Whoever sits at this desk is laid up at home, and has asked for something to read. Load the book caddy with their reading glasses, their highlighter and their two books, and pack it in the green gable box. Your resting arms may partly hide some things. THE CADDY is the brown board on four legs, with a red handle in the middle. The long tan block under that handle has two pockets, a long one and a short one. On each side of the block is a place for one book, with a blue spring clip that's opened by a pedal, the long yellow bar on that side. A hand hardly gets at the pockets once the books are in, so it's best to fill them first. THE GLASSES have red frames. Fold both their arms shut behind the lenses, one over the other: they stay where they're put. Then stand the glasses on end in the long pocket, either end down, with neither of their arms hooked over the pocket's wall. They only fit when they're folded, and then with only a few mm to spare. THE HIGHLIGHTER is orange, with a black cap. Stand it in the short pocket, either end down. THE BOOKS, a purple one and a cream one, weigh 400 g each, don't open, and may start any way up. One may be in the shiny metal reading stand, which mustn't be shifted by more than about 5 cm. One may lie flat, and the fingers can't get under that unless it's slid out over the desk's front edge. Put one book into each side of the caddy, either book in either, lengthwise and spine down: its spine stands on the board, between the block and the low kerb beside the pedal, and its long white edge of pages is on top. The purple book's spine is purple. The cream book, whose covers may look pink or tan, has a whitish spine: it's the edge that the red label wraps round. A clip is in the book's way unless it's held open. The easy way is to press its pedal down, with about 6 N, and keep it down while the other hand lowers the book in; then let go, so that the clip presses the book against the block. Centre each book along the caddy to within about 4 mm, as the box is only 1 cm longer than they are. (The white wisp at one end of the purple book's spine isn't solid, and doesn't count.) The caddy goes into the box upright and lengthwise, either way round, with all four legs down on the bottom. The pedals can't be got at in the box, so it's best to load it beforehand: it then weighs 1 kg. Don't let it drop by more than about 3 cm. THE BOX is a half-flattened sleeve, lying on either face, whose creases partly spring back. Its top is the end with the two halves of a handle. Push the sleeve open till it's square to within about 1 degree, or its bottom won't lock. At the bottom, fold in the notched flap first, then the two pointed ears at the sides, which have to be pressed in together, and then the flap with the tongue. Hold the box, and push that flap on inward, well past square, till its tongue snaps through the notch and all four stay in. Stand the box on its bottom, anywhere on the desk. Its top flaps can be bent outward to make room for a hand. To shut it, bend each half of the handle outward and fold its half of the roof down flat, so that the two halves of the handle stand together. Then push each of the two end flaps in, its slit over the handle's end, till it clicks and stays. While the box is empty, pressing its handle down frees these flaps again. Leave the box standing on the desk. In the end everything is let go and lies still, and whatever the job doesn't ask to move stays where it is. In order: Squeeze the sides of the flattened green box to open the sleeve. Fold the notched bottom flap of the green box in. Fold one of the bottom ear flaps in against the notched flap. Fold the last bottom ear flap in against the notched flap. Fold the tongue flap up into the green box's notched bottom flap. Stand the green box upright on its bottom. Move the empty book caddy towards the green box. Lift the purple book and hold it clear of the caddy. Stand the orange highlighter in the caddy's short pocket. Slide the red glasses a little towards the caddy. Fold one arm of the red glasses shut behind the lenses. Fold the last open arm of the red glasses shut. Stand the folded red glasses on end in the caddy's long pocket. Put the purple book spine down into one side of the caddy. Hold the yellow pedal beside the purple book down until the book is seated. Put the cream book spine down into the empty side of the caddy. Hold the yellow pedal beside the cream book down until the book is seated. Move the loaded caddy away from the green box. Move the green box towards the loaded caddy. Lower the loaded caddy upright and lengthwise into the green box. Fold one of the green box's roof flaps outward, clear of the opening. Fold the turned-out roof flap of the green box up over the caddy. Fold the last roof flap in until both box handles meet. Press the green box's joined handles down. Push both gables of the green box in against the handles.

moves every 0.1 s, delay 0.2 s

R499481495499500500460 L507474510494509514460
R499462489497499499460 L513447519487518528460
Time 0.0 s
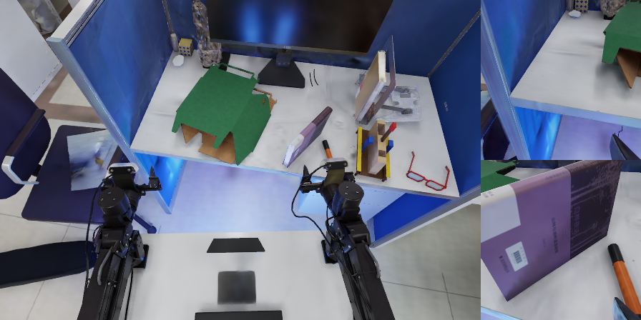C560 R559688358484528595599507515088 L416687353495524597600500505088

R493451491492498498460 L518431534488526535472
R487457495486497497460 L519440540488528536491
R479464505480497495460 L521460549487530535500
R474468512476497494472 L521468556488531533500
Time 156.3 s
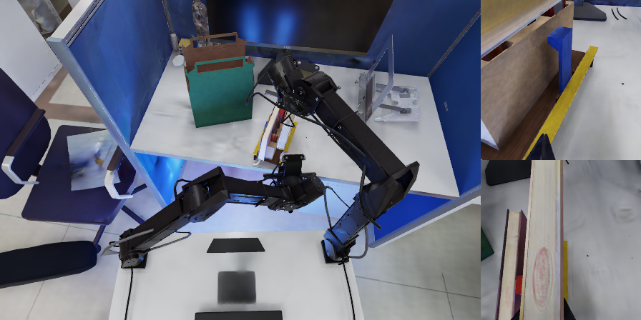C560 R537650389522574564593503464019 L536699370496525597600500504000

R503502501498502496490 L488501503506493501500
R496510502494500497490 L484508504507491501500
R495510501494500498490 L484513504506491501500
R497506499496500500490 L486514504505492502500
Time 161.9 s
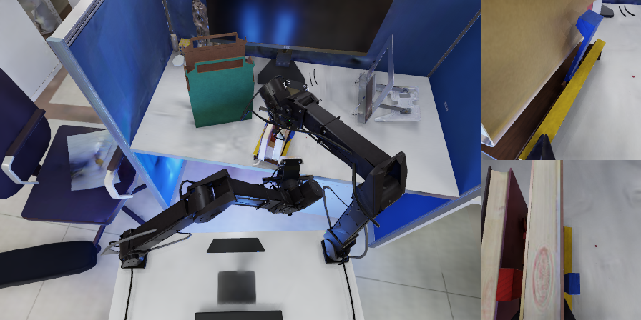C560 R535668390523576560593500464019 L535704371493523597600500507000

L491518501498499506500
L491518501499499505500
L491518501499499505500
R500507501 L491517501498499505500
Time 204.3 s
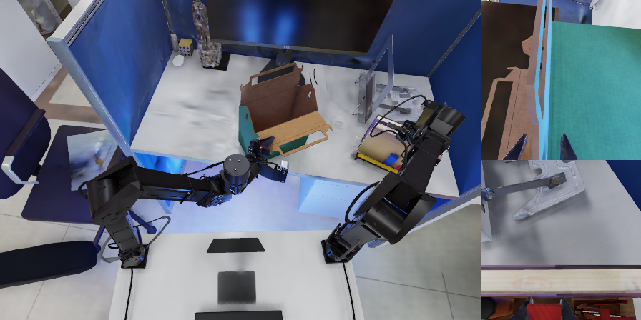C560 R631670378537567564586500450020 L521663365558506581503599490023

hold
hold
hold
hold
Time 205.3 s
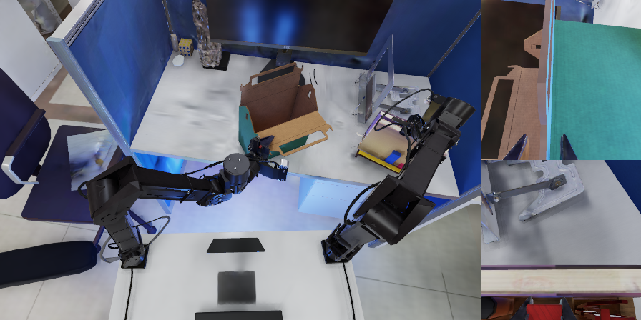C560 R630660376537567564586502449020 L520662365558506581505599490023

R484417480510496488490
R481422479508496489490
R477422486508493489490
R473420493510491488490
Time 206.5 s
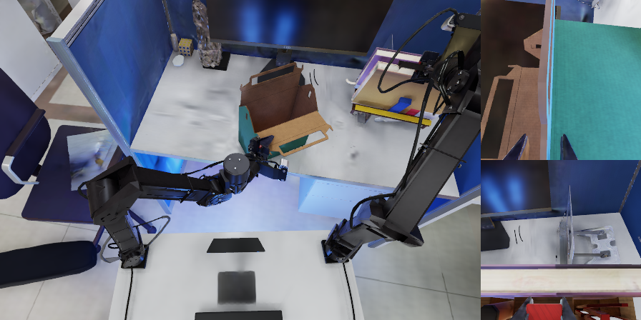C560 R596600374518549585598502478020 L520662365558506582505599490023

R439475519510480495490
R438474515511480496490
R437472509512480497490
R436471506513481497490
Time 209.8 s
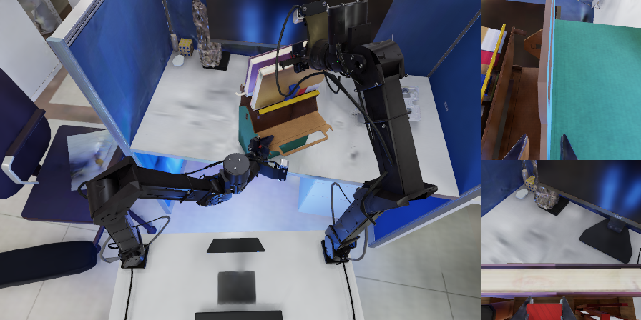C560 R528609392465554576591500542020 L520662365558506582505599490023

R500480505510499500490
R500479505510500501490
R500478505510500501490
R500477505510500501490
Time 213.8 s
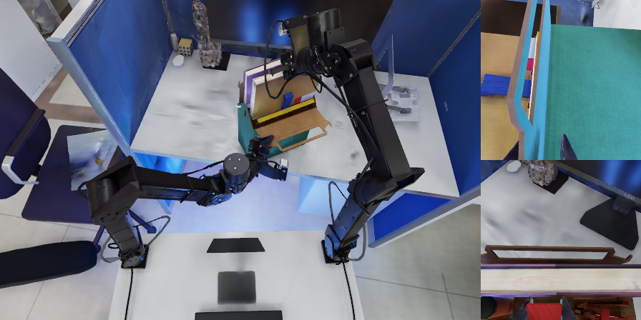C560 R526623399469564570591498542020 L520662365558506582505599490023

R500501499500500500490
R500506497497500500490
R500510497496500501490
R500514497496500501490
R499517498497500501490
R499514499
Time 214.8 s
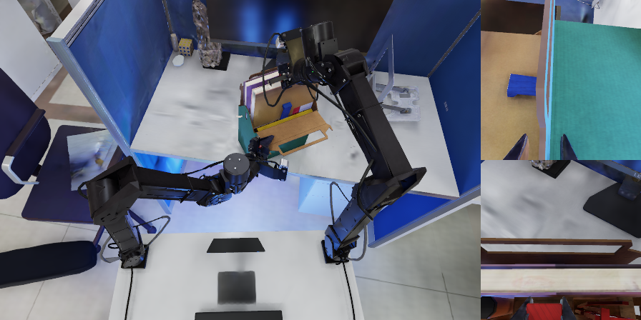C560 R526633398470568567591499542020 L520662365558506582505599490023

R499515501
R499514501
R499514501
R499514501
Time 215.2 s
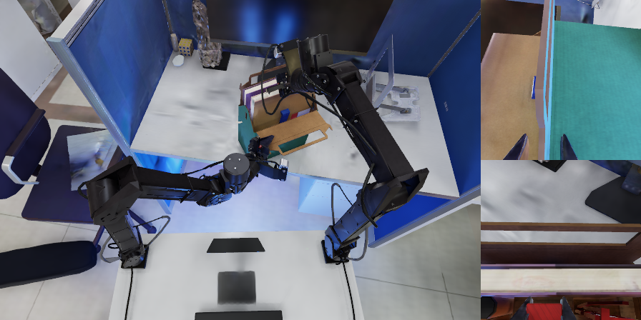C560 R526640398470569566591499542020 L520662365558506582505599490023

R499515502
R500515501
R500515501
R499514501
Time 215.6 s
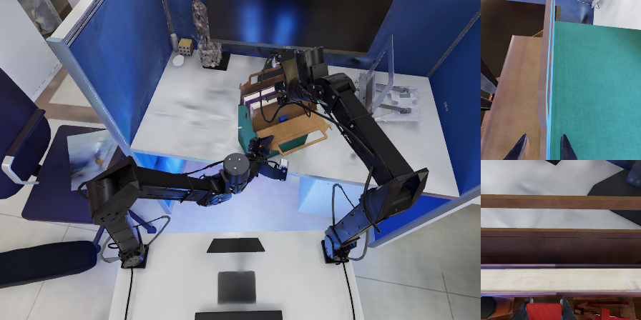C560 R525648398470568566591500542020 L520662365558506582505599490023

R499515501
R499515501
R499513501
R500510501
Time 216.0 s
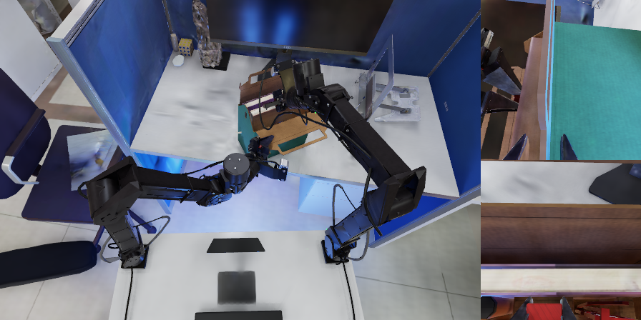C560 R525656399470568567591500541020 L520662365558506582505599490023

R500507501
hold
R499501500
R499501500
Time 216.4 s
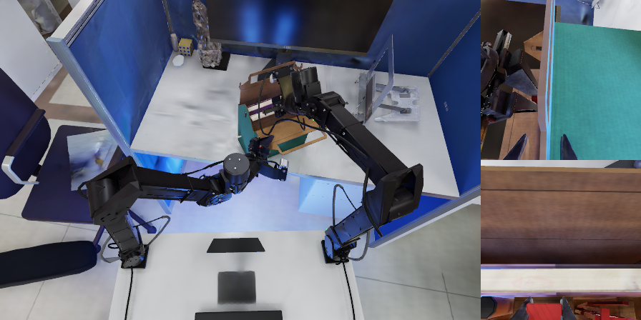C560 R525662399470568567591500541020 L520662365558506582505599490023

R499503500
R499504500
R499505500
R499502500
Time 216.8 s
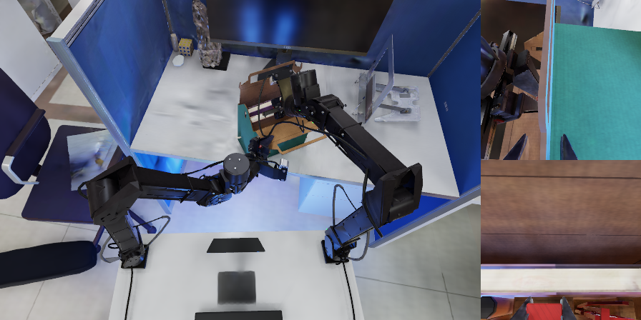C560 R525664399470568567591500541020 L520662365558506582505599490023

hold
R500497500
R500497500
R500497500
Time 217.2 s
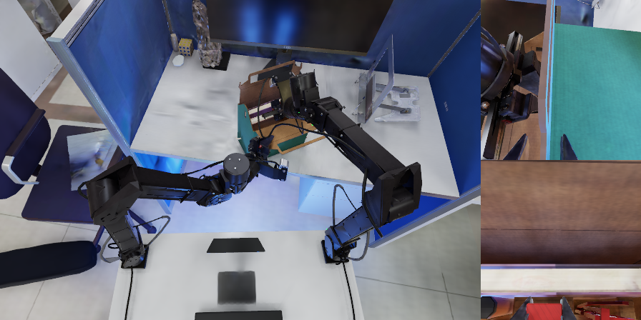C560 R525665399470568567591500541020 L520662365558506582505599490023

R499497500
R500497500
R500497499
R499497499
R499501499
R500504498
R500506498
R500507497
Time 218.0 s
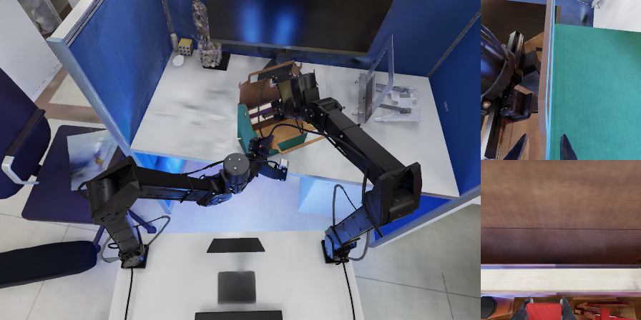C560 R525666399470568567591500541020 L520662365558506582505599490023

R500506498
R499506498
R500504498
R500504498
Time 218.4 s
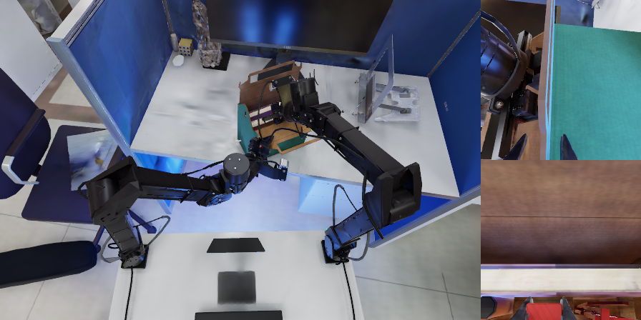C560 R525669398469567568591500541020 L520662365558506582505599490023

R501511494496499498490
R502516491494499497490
R503520489492500497490
R503519489492500497490
R504522488491500497490
R504525486490499496490
R505527485489499496490
R506530484488500496490
R506532482487500495490
R506534481487500495490
R506534481487500495490
R506534482486500495514
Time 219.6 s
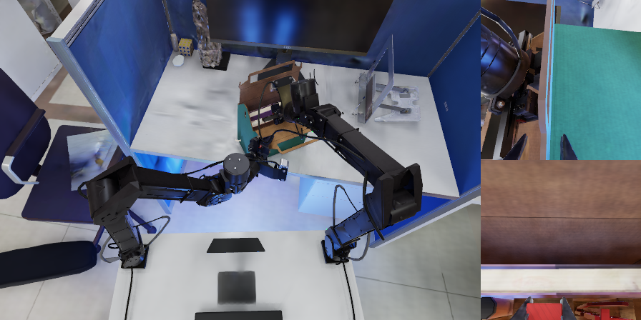C560 R525669398469566569591500541020 L520662365558506582505599490023

R506534482486499494514
R506534482486499495512
R506534482486500495500
R506534482486500495500
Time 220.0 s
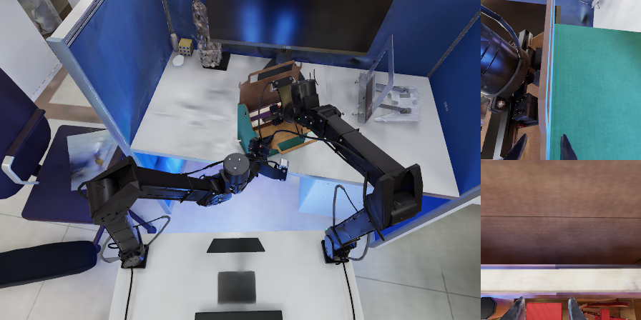C560 R525669398469566569591500541031 L520662365558506582505599490023

R507534482486500495500
R507534482486500494500
R507534482486500494500
R507534482486500494500
R507534482486500495500
R507534482486500495500
R506531483487500495500
R506531483487500495500
R507531482487500495500
R507531483487500495500
R506531483487500495500
R506531483487500495500
R507531483487500495500
R507531483487500495500
R506531483487500495500
R506531483487500495500
R507531483487500495500
R507531483487500495500
R506531483487500495500
R506532483487500495500
R507531483487500495500
R507531483487500495500
R507531483487500495500
R506531483487500495500
R506531483487500495500
R506530483487500495500
R506509486492500497500
R505488489496500498500
R505477487497500499500
R505470488499500499500
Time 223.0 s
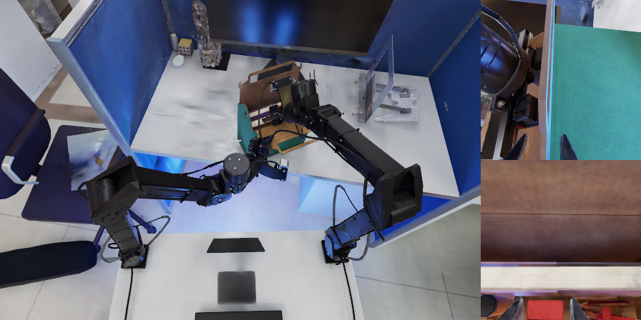C560 R526668398469567568591500542032 L520662365558506582505599490023

R507474481496500499500
R509475476495500498500
R511473471494500498500
R513473468493500497500
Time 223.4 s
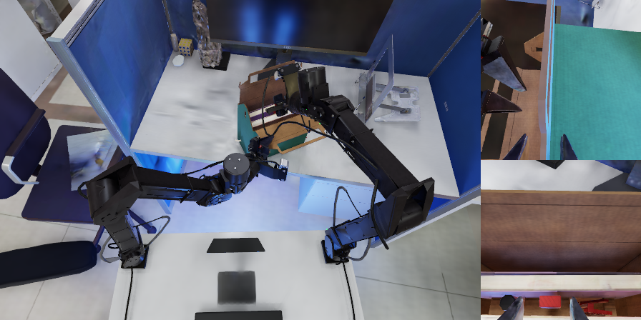C560 R527652395468562571591500541032 L520662365558506582505599490023

R513476467492500497500
R513479468492500497500
R509495477492500497500
R506509486492500497500
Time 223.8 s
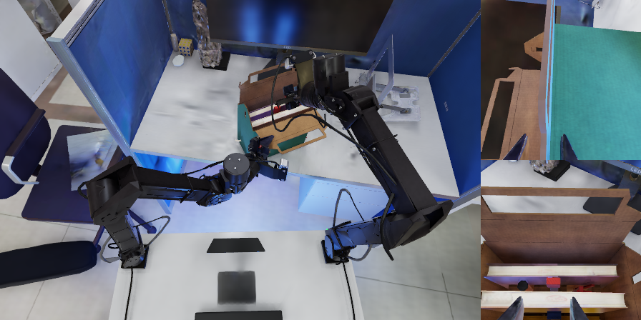C560 R530636387467561572591500541032 L520662365558506582505599490023

R504517492492500497500
R503516493493500497500
R502515493493500498500
R502515493493500498500
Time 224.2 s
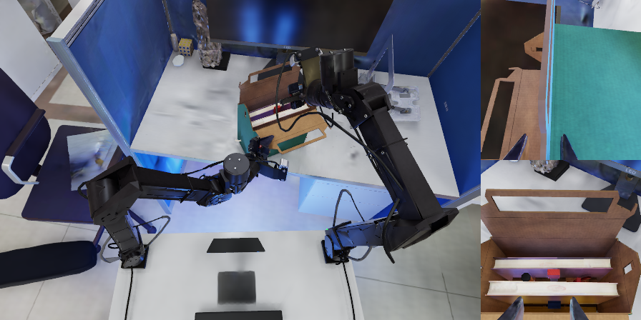C560 R532632384468561572591500541032 L520662365558506582505599490023

R502515493493500498500
R502515493493499497500
R502515493493499497500
R502512495495500498500
R501510496496500499500
R501509496496500499500
R501507496496500499500
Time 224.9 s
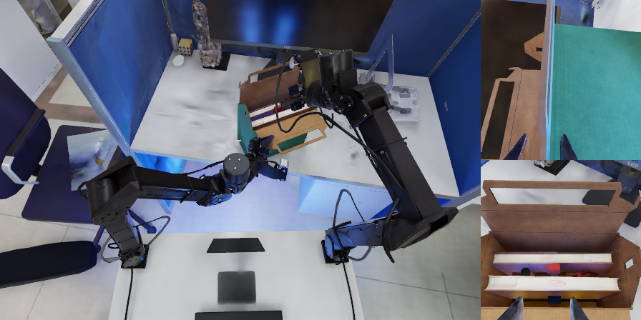C560 R532634384468564570591500541032 L520662365558506582505599490023

R501507496497500499500
R501507496497500499500
R501507497497500499500
R501507497497500499500
R501507497496500499500
R501507496496500499500
R502507496496500499500
R502508496496500499500
R501508496496499499500
R501508496496499499500
R501507496496500499500
R501507496496500498500
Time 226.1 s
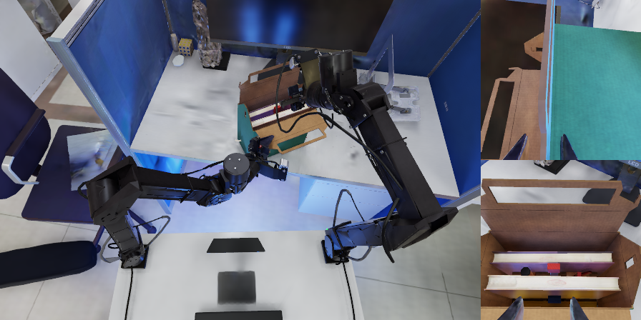C560 R532634384468564570591500541032 L520662365558506582505599490023

R501508496496500498500
R502508496497500498500
R502509496496500498500
R502508496496500498500
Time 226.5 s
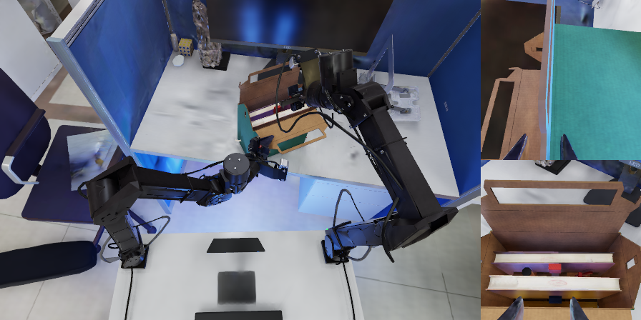C560 R532634383468564570591500542032 L520662365558506582505599490023

R502508496497500498500
R502508496497500498500
R514494509507500503467 L499495502486500494505
R525478522518500507467 L498488505472501488505
R528469528524500509480 L498486507462502484500
R523469527524498509500 L497492506459503484500
R519476523519498508500 L497497505458503485500
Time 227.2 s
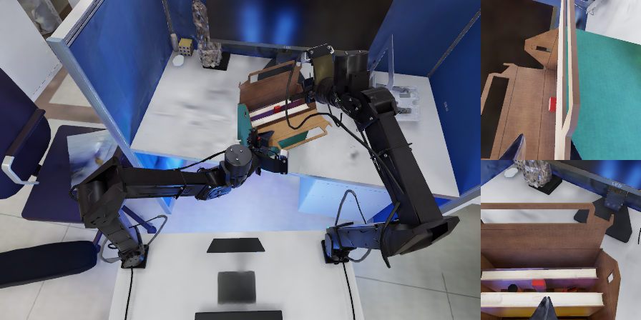C560 R539629389465551579592500540000 L520657367559515579515594471028

R517479519517498507500 L497496505458502485500
R508489510509499504500 L496494505457501487500
R502498503502499502500 L496493506457501488500
R499505500 L495498509460500490500
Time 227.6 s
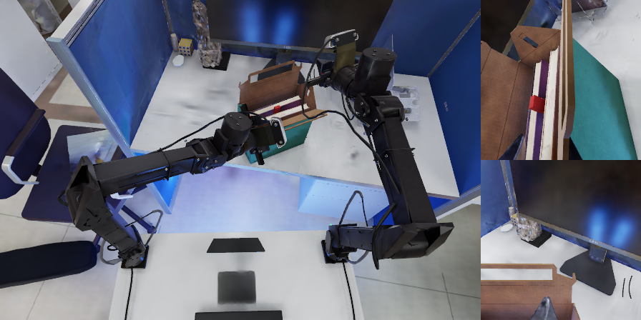C560 R546618398461524589591499541000 L519652370566537565533564431028

R499507500 L494501511462500492500
R500507500 L493501517469501495508
R500507500 L493501521476501496508
R500507500 L493504521483501499509
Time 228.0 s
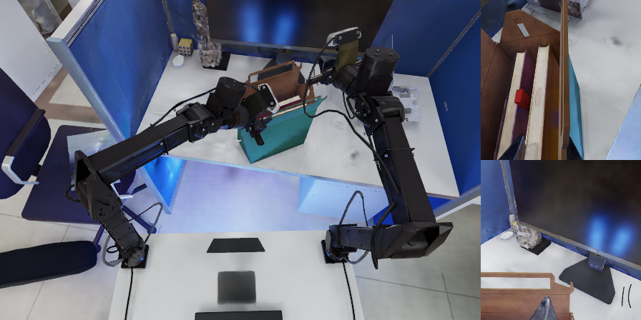C560 R546617399460522589591499541000 L517648376573552545541521411030

R500507500 L493504520488501501505
R500507500 L494505518493501503500
R500507500 L493506517495501505500
R500505499 L496505510497501504500
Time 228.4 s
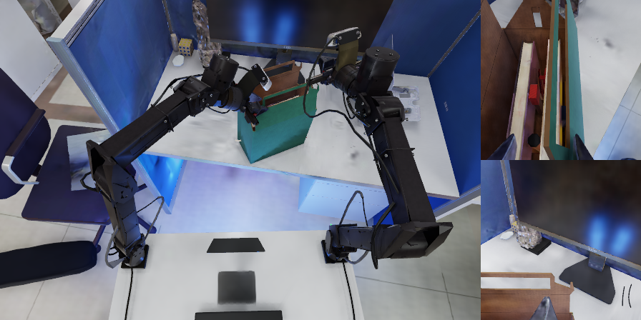C560 R546617399460522589591499541000 L513647385574557535542502409040

R500503499 L498505502499501503500
R500503499 L486499493501501498500
R500503500 L473494487502501495500
R500502500 L468487485504501492500
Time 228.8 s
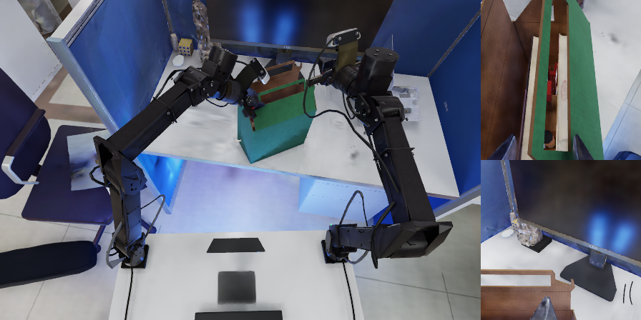C560 R546618399460523589591500541000 L511649388572561533542500409040

R499502499 L472483487505502491500
R500502500 L482488498503503495540
R500502500 L489490510501502498540
R500502500 L491493515500502500534
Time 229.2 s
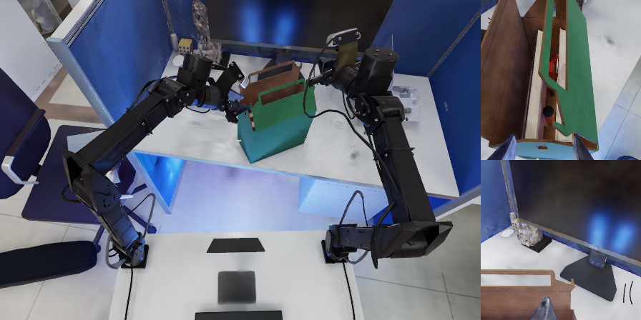C560 R546618399460523589591500541000 L500644383577553536543500410046

R500502499 L492496514499502501515
R500502499 L495500507499502501506
L499502500
L501503498
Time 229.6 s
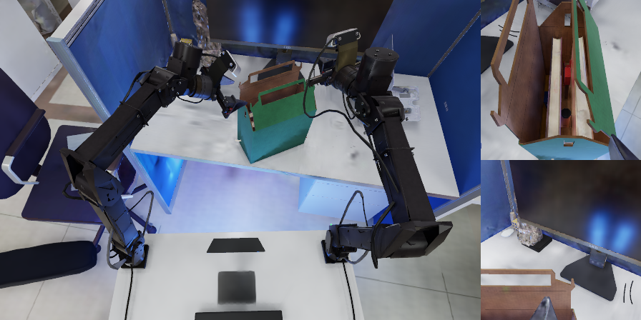C560 R546618399460523589591500541000 L496640389577552537543501410087

L502502498
L502502498
L501503498
L501503498
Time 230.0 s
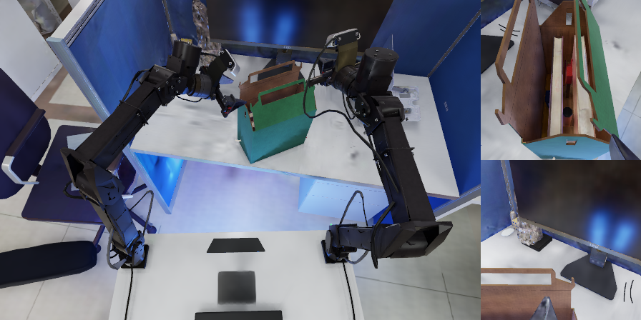C560 R546619399460524588591500541000 L496640389577552537542501409087

L501503498
L502503498
L502503498
L501503499
L501503499
L501502499
L501502499
L501502499
L501502499
L501502499
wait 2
L510502503499501501500
L519503508498500502500
L525505510498500504500
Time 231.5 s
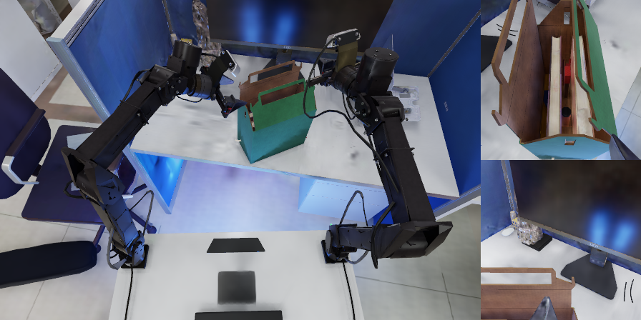C560 R546619399460524588591500541000 L496641389577552535541500409087

L524505511498499504500
L522505512498498504500
L521505511498498504500
L513504504498498503490
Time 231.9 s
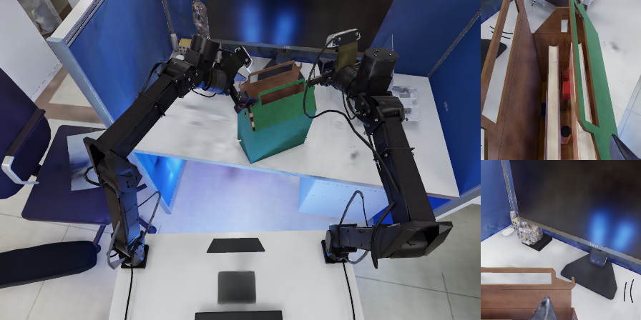C560 R546619399460524588591500541000 L506642393576555533539501408087

L505504496498498502490
L501502494499498501484
L502501493500499500489
L503498492501499499473
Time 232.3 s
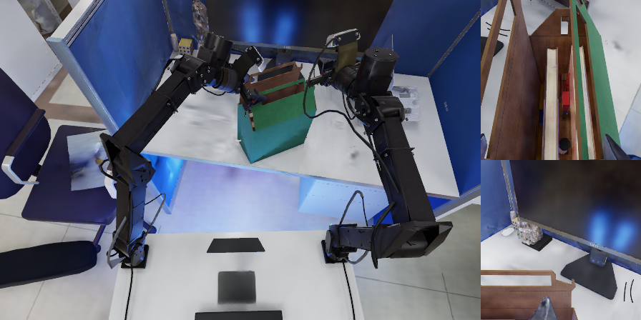C560 R546619399460524588591500541000 L511644395574559532540500408076

L503497492501499499478
L503498493501499499477
L502498495501499499488
L501500497500499499479
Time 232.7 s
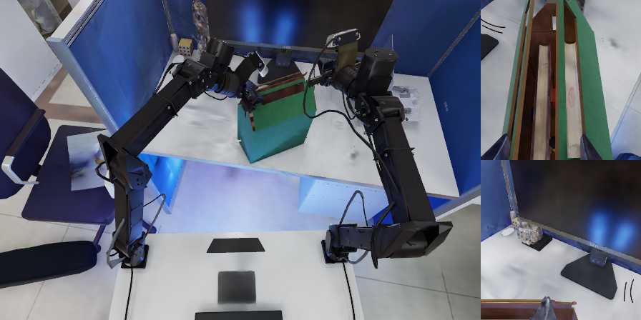C560 R546619399460524588591500541000 L512645392574559532540499408046

L500502499500499500484
L500503500501499500485
L499503500501499500491
L499503500501499499490
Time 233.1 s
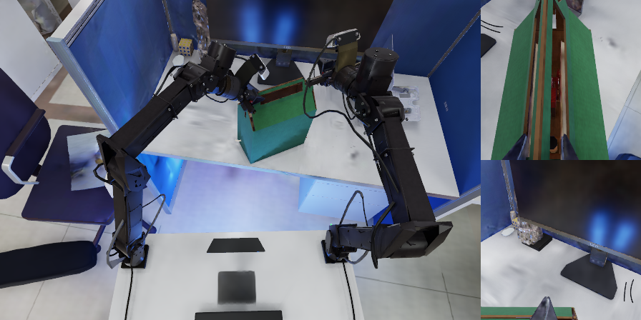C560 R546619399460524588591500541000 L512647391574559532540499408023

L499503500501499499493
L499502500501499499493
L499501500501499499495
L499501500501499499495
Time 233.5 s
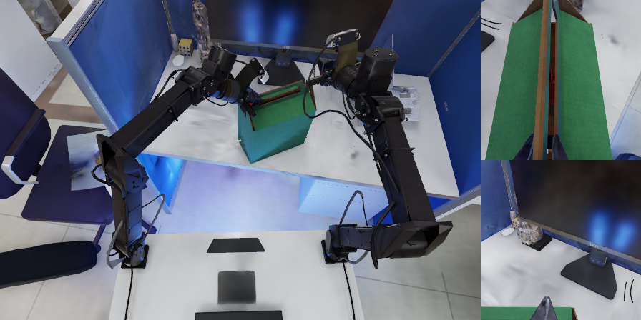C560 R546619399460524588591500541000 L512650391574559532540499408013

L499500500
L499500500501499499492
L499499500501499499493
L499496500501499499494
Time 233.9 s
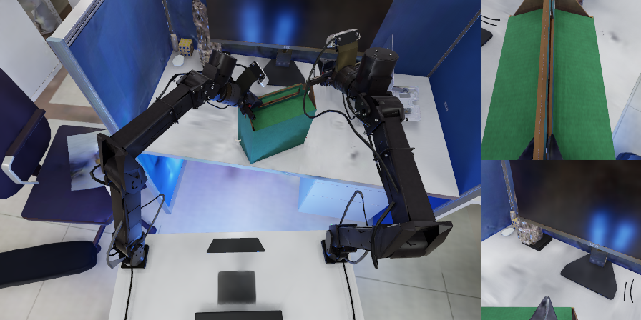C560 R546619399460524588591500541000 L512653390574560532540499408007

L499495500501499499495
L499494500501499499495
L499495500
L499495500
L499494500
L499494500
L499495500
L499495500
L499495500
L499495500
L499495500
L499495500
L499494500
L499495500
L499495500
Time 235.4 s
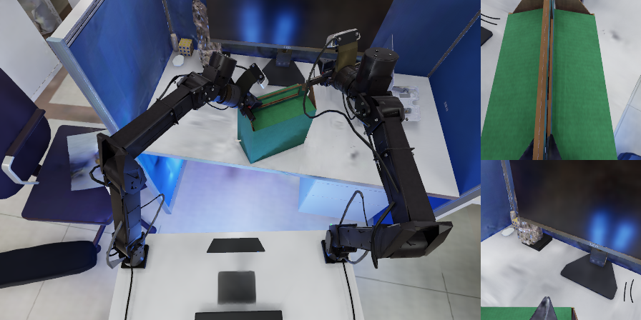C560 R546619399460524588591500541000 L512654390574559532540499408007

L499495500
L499495500
L499495500
L499495500
R492513504 L499496500501499499514
R484525507 L500496501501500499505
R482529509 L500497501
R484526510 L501505501
R483527511 L501506501
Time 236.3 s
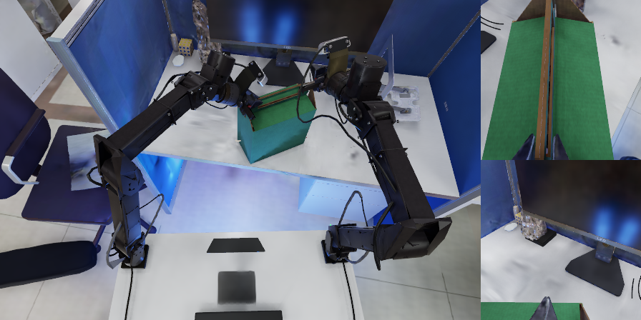C560 R542626399459526587591501543000 L512651390574558534541500409013

R483527511 L501506501
R486525510 L501506501
R488524509 L501506501
R494521506 L501506501
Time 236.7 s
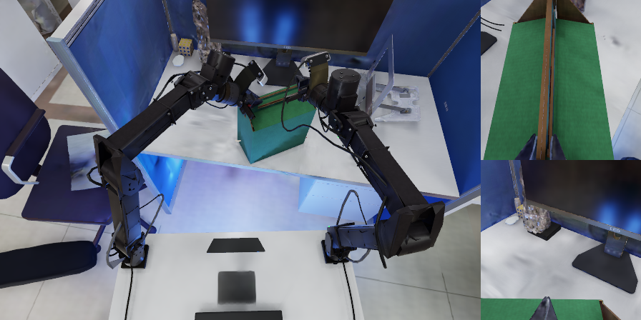C560 R535638402459526587591501542000 L512651390575557534541500409011

R498517504 L501506501
R501513502 L501506501
R501514502 L501506500
R501519501498501499500 L501506501
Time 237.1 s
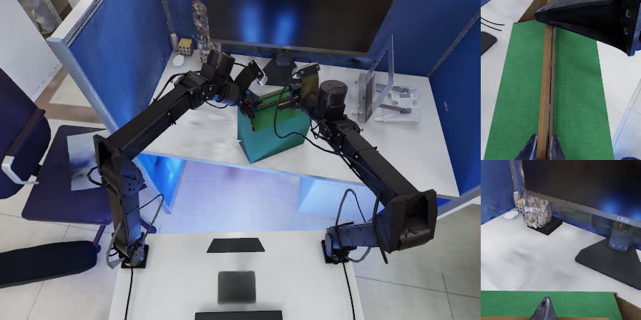C560 R532646403459525588591500542000 L512651390574557534541500409011

R501523500495501499500 L501506500
R502525499492501498500 L501506500
R502526498491501498500 L501506500
R502523498492501498500 L501506500
